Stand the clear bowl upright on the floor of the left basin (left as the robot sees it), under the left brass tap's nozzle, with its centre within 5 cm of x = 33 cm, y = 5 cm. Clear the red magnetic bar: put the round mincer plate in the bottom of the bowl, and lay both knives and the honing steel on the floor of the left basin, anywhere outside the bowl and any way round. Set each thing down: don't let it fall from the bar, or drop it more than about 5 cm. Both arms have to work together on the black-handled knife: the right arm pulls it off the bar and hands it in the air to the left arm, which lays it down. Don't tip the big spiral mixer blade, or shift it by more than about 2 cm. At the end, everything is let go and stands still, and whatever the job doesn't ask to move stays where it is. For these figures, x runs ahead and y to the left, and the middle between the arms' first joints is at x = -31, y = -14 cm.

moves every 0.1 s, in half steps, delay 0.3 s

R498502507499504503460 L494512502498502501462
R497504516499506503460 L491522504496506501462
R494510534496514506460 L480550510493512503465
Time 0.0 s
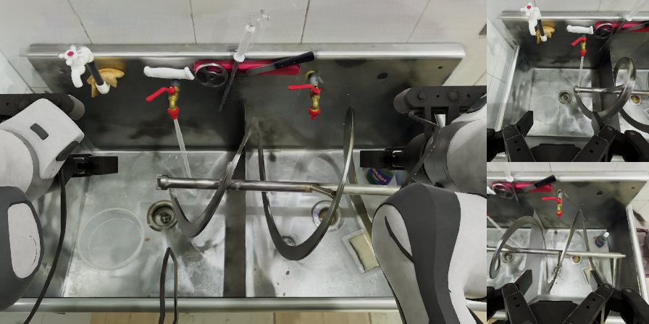C562 R563635320498588547600501502089e550587170 L429635318499588547600500501088e450588169

R492512552495520510463 L468570516491516504475
R490508553495520508474 L467568519491516505485
R491508561493522511484 L462576523491516505495
R491506567493524511494 L462580525490518508500
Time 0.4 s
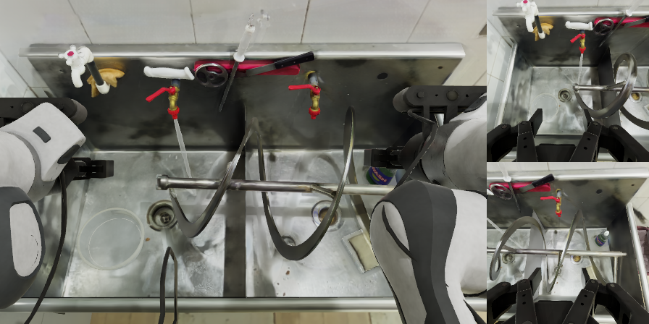C562 R563636321498589546600503498060e550585171 L429639318501589545600500498060e450587170

R491506574493526511500 L459586526488522509500
R495504560495520508500 L468566523492518507500
R495506562495522508500 L469568525492518507500
R497506565495524510500 L467572525490520508500
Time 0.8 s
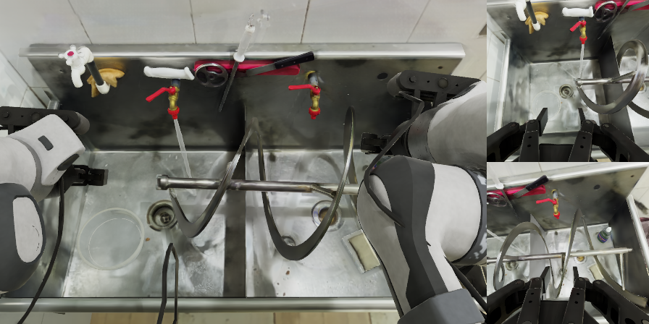C562 R561638328498590544599508488039e550578179 L424650320502591541600502491050e448581175

R494506570493526511500 L462584525490522508500
R496504559495522508500 L470568522491518505500
R495506562495522508500 L468572523489518506500
R495506566495524510500 L467574525490520508500
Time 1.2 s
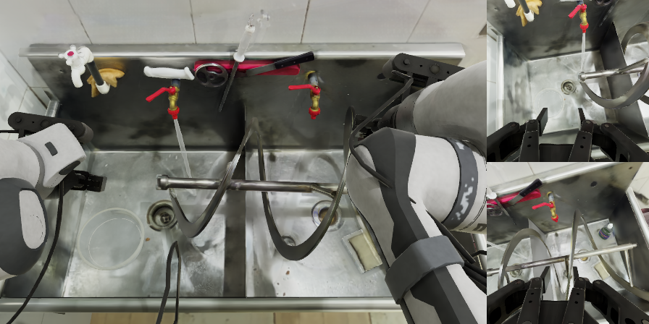C562 R560640335498591542597512478038e549572188 L420660321503593536598503482050e445575183

R494508570494526513500 L459582528488522509500
R496506559495520510500 L465564526492518507500
R496506563495522508500 L461568527490518508500
R495508566495524510500 L460572530488520509500
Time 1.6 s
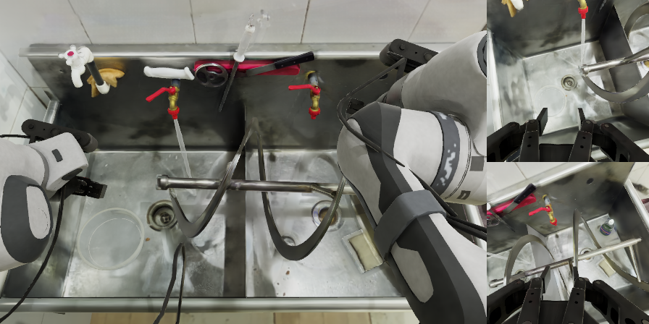C562 R559642342498592539593516468038e549567198 L416671323505595531596504474050e441569194

R491508574493526511500 L456582529488522509500
R493506560495520510500 L461566527490518508500
R494508564495522510500 L459570528490518508500
R493508567495524510500 L458574531490518508500
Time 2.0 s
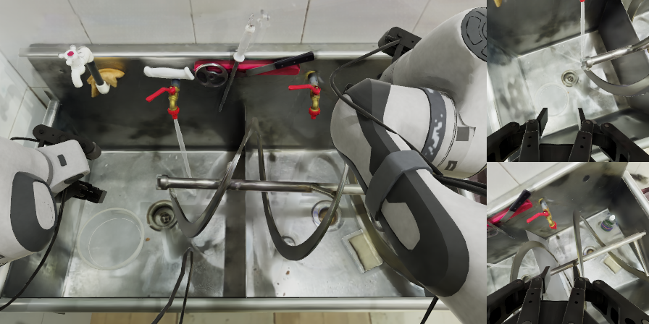C562 R557644350497593536588519457038e548563208 L412683325505597525593504465050e437564207

R493510573496528512500 L457584533488520509500
R493506560497522510500 L464568529489516506500
R493508562495522510500 L462574529490516508500
R493510567493522511500 L459578533490518508500
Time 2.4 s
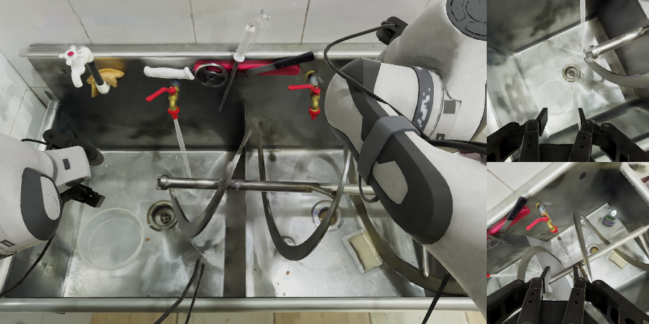C562 R557646356497594534583521449038e549561216 L408692326505598520590505457050e435562220

R491510572494526513500 L454586532488520509500
R493508560495520510500 L459570526490516508500
R491510561493522511500 L455574528489518511500
R490510564494524513500 L454578530489520511500
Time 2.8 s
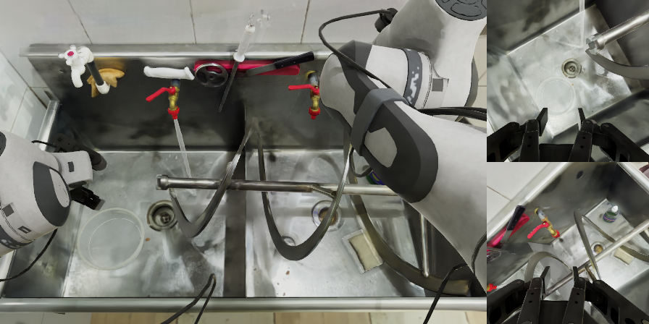C562 R556648363496595532576523440038e549560225 L404702328505599515587503450050e435561236

R489510568492526514500 L452588531489522511500
R491508555493520511500 L460572525491516510500
R491510557492520512500 L459578526489518511500
R489512557492522514500 L454582526488518509500
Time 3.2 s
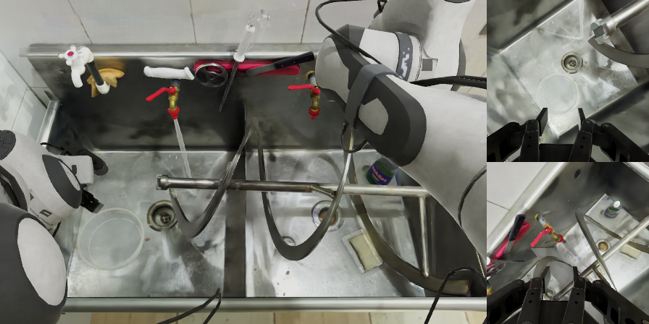C562 R554650371495595530569525432038e550560234 L399713330504599510582502443050e439564253

R487512562490526514500 L450588527488520509500
R489508549490520512500 L458572524491516505500
R487510552490522512500 L459578526491516505500
R489510555489522515500 L459582528491518505500
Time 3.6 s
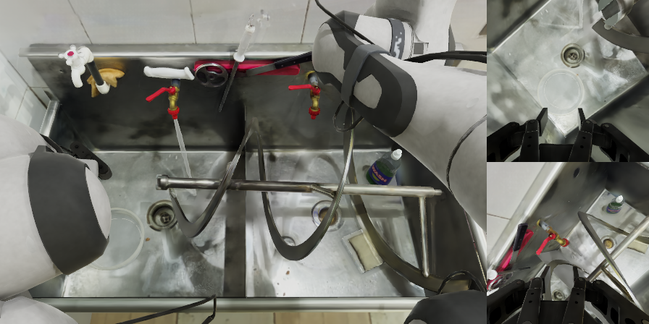C562 R553652379493595529560527425038e551561243 L395723332501600504577502436050e442570269

R487512562489526515500 L456590531491520505500
R489508549490520512500 L465572526493516505500
R488510554490520512500 L465576532494518502500
R487512556489522515500 L466580540494522500500
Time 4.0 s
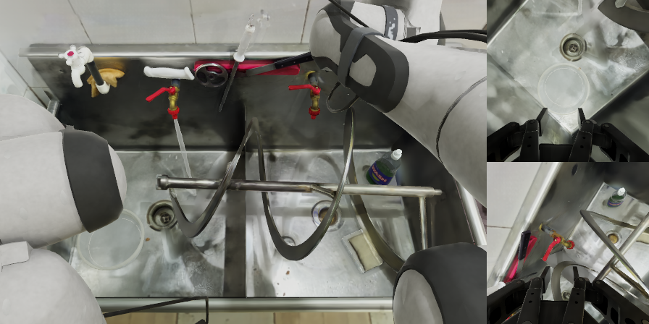C562 R552654387491596527549528418038e552563252 L390735334498600497570499429050e440579282

R485512561489526515500 L462586546493524498500
R483514568489528517500 L461592555492528496500
R482516571487528518500 L464596558489530493500
R480516572487528518500 L468596563488532490500
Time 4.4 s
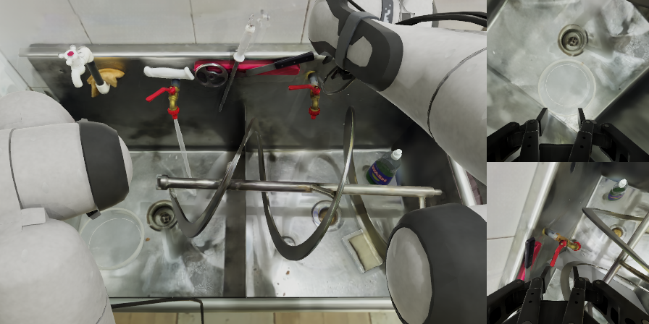C562 R551656393490596526541528413038e553565259 L386744337497600494565497424050e438587290

R482512554490520512500 L475570548490524491500
R482510554490520512500 L474568550492526490500
R482510556490522514500 L475568552491528488500
R481510558489524515500 L477570558489530487500
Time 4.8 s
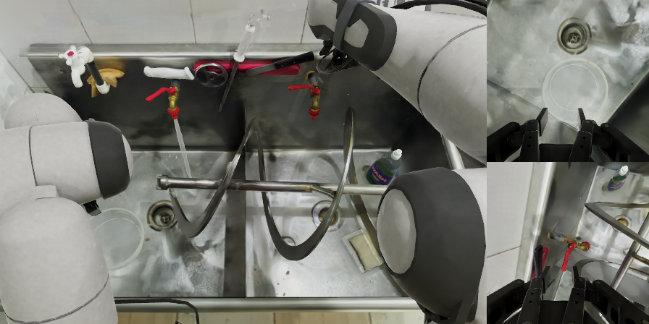C562 R550659402487596524527527408038e554570268 L382756343498599490554493416050e434599298

R486508548490520512500 L478558549491524488500
R487510545490518512500 L479556546492522490500
R488508541491516510500 L482550539492520490500
R490506536491514510500 L484544536493520492500
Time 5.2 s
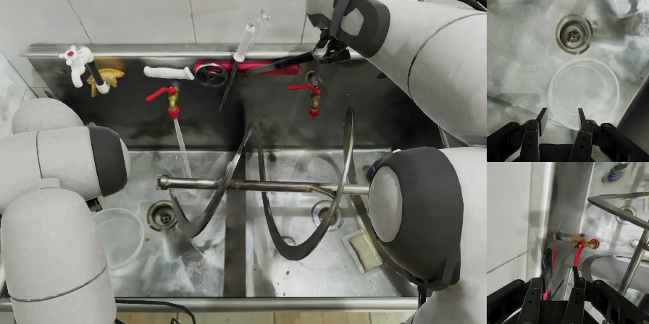C562 R548660409484596523516526405038e555574275 L379765350501599487544488411050e429609303

R490506531493514509500 L485538533493518492500
R491504527492512507500 L487532528495516493500
R491504522494510507500 L489528523495514493500
R492502518494508507500 L490524519495512493500
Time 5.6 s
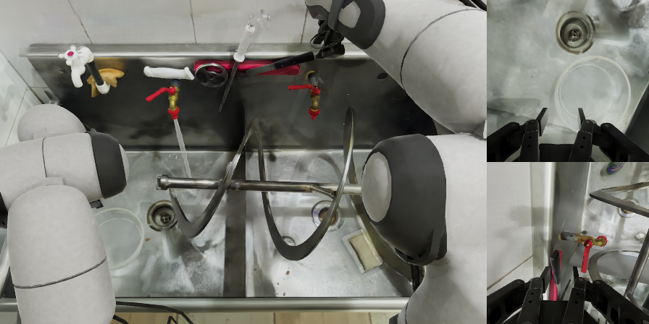C562 R547662415482596522509524403038e556578281 L377772355503599484536484408050e426618305

R491502516494508507500 L491520516495510493500
R492500514493508505500 L491518516496510495500
R492500514493508505500 L491516516496510495500
R493500509493506505500 L492512514496510495500
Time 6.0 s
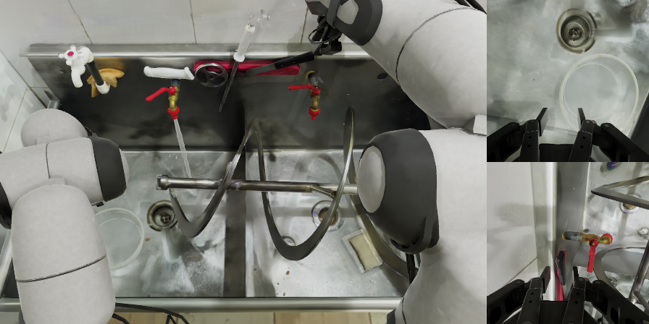C562 R547663418481596522504524403038e556580284 L376776357504598482531482407050e424623306

R494500507493504505500 L495508510496508495500
R496500501495504504500 L496504506497506497500
R496500501495504504500 L497502503497504497500
R496498500494502502500
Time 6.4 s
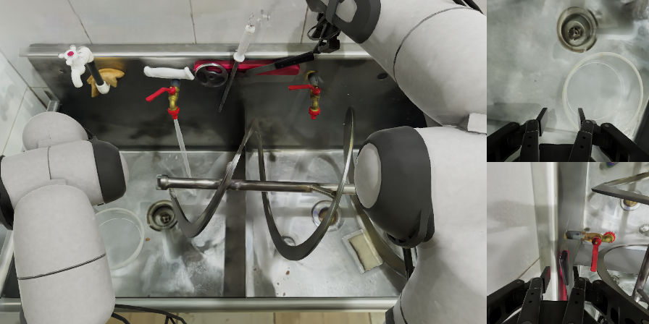C562 R546663420480596522502523403038e556582285 L376778359505598481528481406050e423627307

R496498500494502502500
R496498500
hold
hold
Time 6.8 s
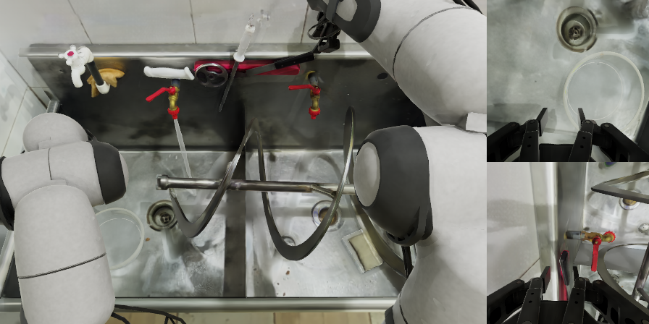C562 R546663420480596521501521402038e556583286 L375778360505598480526480406050e422628307

hold
hold
hold
hold
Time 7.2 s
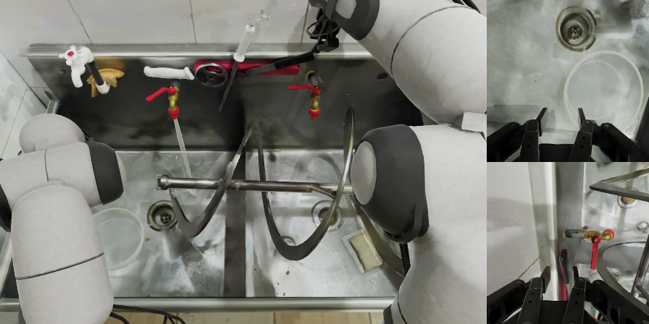C562 R546663420479596520500520402038e555583287 L375778360506598480526479406050e421628306

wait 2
R498506501 L499506498
R496514501 L500514496
R493530505 L502536493
R490546508 L501556491
R488560513 L500578489
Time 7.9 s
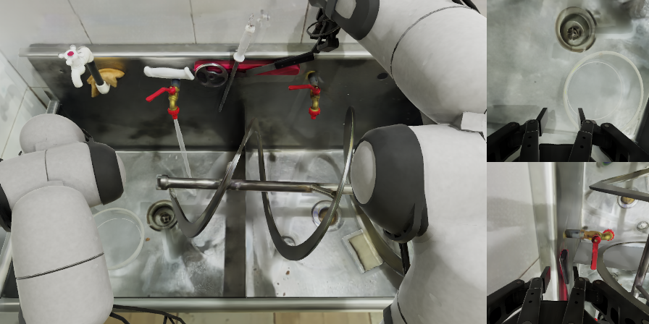C562 R546663420479596519500520402038e555584287 L375779360506598480525479406050e421629306

R487564518 L496586491
R490552519 L492576496
R494540517506502500500 L492568501506500504500
R497528514506502500500 L491556505506500504500
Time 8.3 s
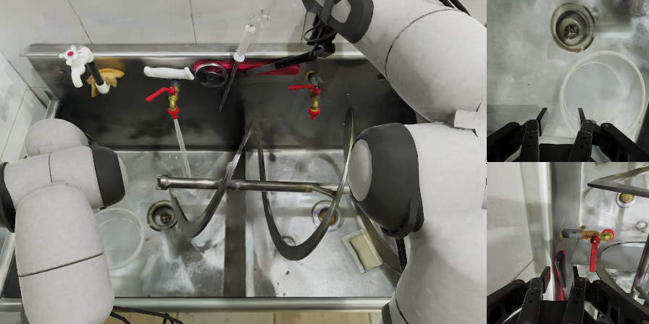C562 R544669420479596517501518402038e555585289 L377785357507597478525477406050e421633307

R499520513506502500500 L492548507506500504500
R498516511506502500500 L492542507506500504500
R500510511506502500500 L491530510506498504500
R500508511506502500500 L491526510506498504500
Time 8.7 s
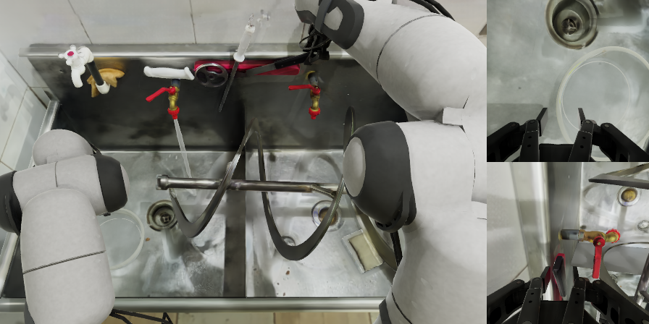C562 R543676421479596517501517402038e555588291 L377796355507597477525476406050e419641307

R500508511506502500500 L490522508506498504500
R500508511508502499500 L492522507505498502500
R500508511508502499500 L492524507505498502500
R499508509506500498500 L492522507506498504500
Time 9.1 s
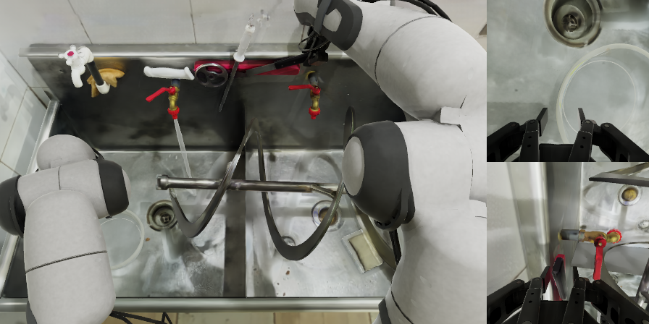C562 R543677421479596517501517402038e555588292 L377799354507597478524477406050e419644307

R500508506 L492520507504498505500
R502506506 L494518507504498505500
R502504506 L495514508504498505500
R503504501 L495510508504498505500
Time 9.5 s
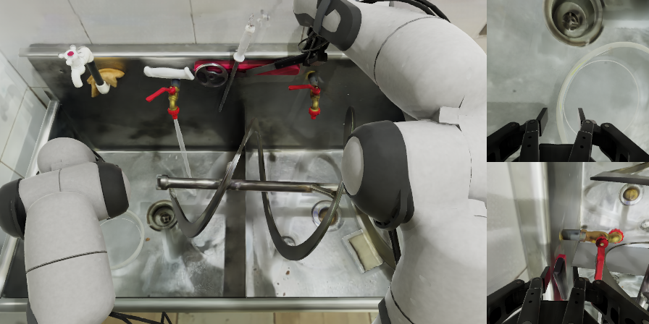C562 R542677422479596518500518402038e555589292 L377801354507597478524477406050e418647306

R501504497502500499462 L493508509506498504460
R502502495502500499462 L492506507506498504460
R502500495500500500465 L492506507504498505460
R500496494500500500476 L495506504503498503463
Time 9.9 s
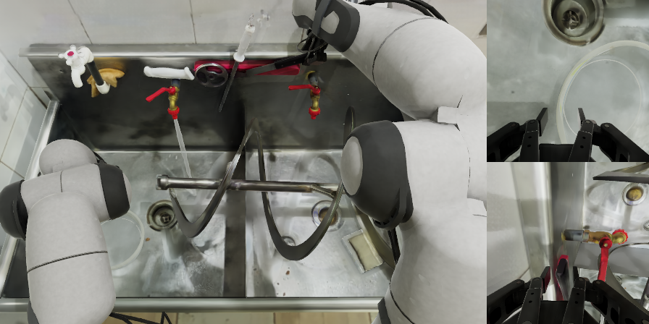C562 R542678423479596520500520402037e555589292 L377803354507597478524477406048e418648306

R500492500502500499484 L498504501503498501473
R500492500502500499484 L498502501501498502483
R501492502502500499484 L498500501500498500487
R501492502 L500500500500498500487
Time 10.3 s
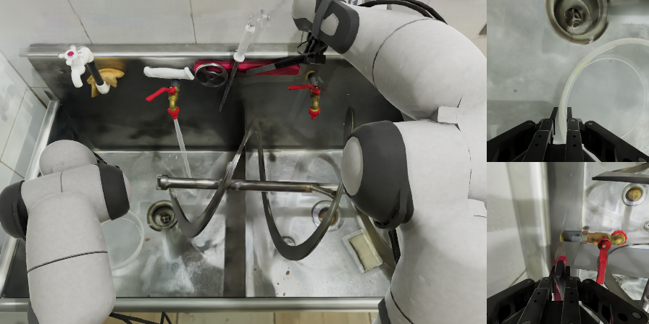C562 R542679422479596519500520402016e554588292 L376803355506598479524479405015e418648306

R501492502 L500500500500498500487
R501492502
R501492502
R501492502
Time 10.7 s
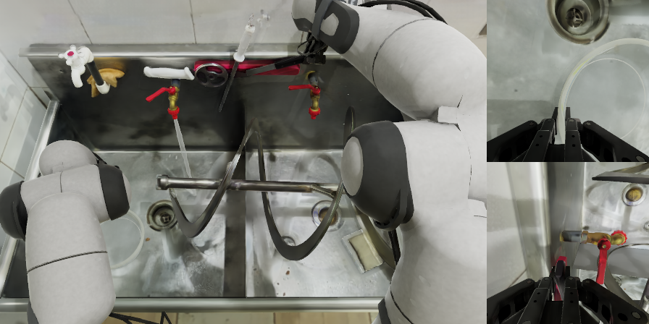C562 R542679422479596519500520402016e554588292 L376803355506598480525479406013e418648306

R501492502
R501492502
R501492502
R501492502
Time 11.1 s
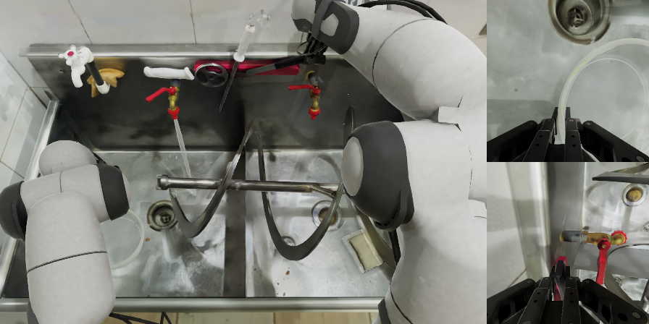C562 R542679422479596520500520402016e554588291 L376803355506598480526479406013e418648306

R501494502
R500494504
R500494504
R500494504
R500494504
R500492500 L500492500
R500490494 L500484500
R499484481 L505470509500494500490
R500478466 L512456515502488499490
R497462446 L523448528502476499490
R497448429 L535444536501466497490
R494464432 L533452524501470497490
R488474417493498503490 L540458521500468496490
R485484409493498503490 L544464522500466494490
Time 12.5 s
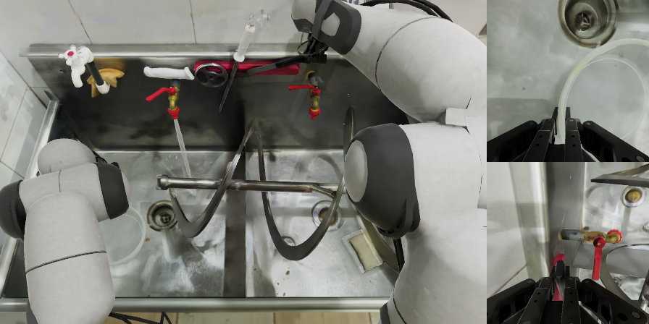C562 R543674420480596522500522403015e554584288 L376801358506598482532481407013e418647306

R484490412493498503490 L546466521499466492490
R475488411498492507490 L554466529499460492490
R464484411505488509490 L559464538499454492490
R452494418516480513490 L567466543499448492490
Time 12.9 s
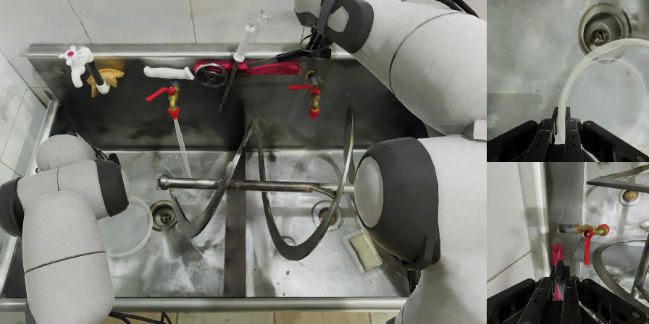C562 R542663413480595524500525403015e553576278 L379798363508599485546483413013e419645307

R446506424523474517490 L571470546501446491490
R442518430528470517490 L576476542500446489490
R444524436532468518490 L575480540500446489490
R443526440534468517490 L574484538501446491490
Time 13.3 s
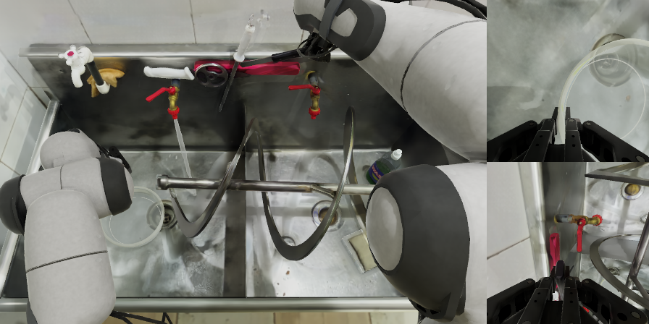C562 R537656405474592531501532405015e552569268 L385796369512599489564484425013e421644307

R442524443536468516490 L573486541503444490490
R441520445535468515490 L574492543504444492490
R440516448537468514490 L574496543504444494490
R437512451538468516490 L577504540504444494490
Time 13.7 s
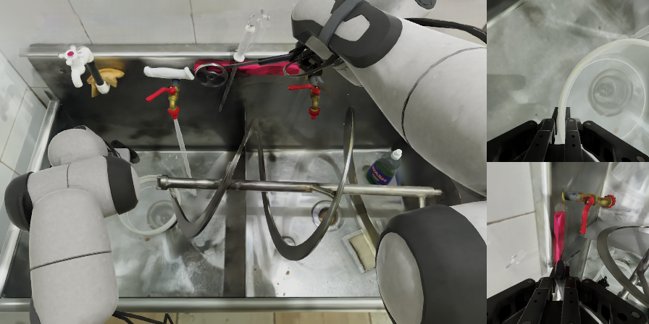C562 R528654400460581544508551414015e551565258 L395795375517598494581482444013e423644308

R436508455539468518490 L580512536504446494490
R435506458540466517490 L582520531504446494490
R429502458541464519490 L580524530504448494490
R425498460542464521490 L570526527502456495490
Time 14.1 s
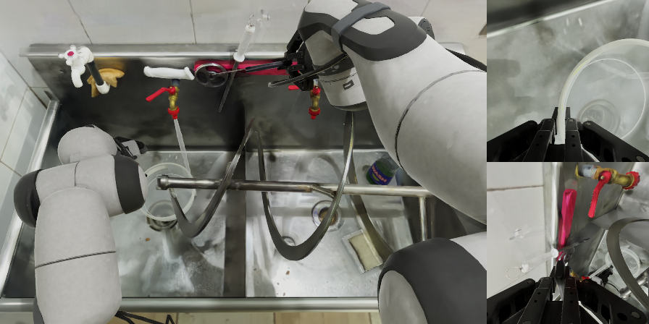C562 R520654394448567553513568428015e550563253 L405796382521598501592481467013e427645309

R423492460543464522490 L561526526502464495490
R424490462543464522490 L544524526503476497490
R425486464544464522490 L532524529504484499490
R427484465545466524490 L520518525504490499490
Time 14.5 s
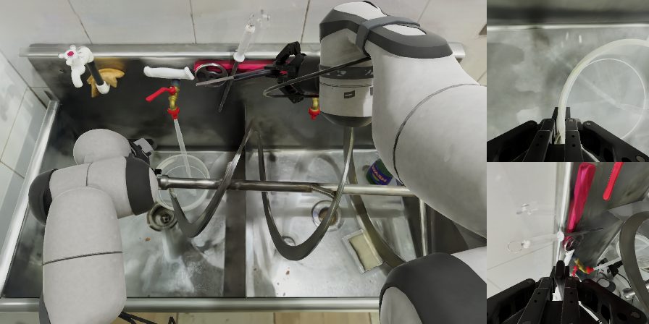C562 R512654389436551558515582445015e549563250 L416800385523597508597478490013e431647310

R430484466546466526490 L515514522504494499490
R434486471543468524490 L511508517
R442492477541472523490 L510504515
R449494485536476521490 L509500514
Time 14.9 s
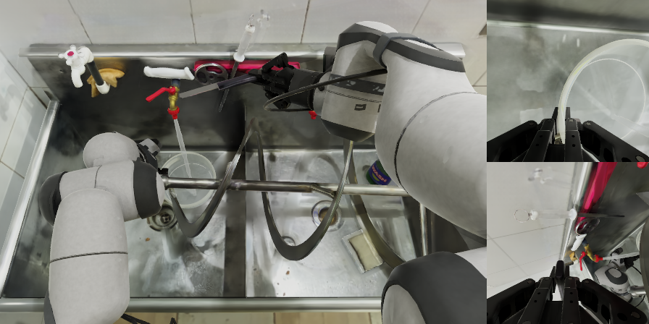C562 R503651384424533556514593465015e550563250 L420803387523597509597478496013e433651310

R463496492525482516490 L511498511
R468494495521486516490 L511498511
R473492495519486516490 L510498509
R473490495519486516490 L509500507
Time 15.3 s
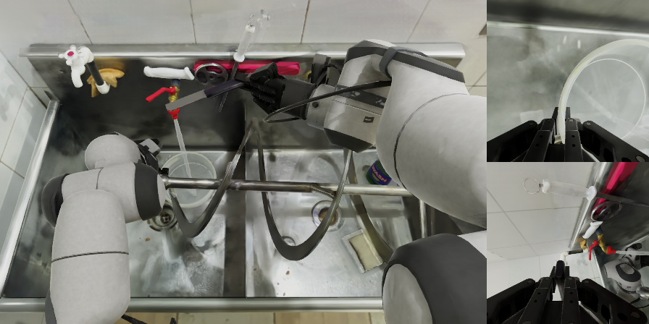C562 R495650379415518550510598483015e551563253 L420804388522597510597478497013e433652310

R473492495519486516490 L506500504
R476494498518490515490
R477494500516490515490 L496500500
R478494500516490515490 L495500498
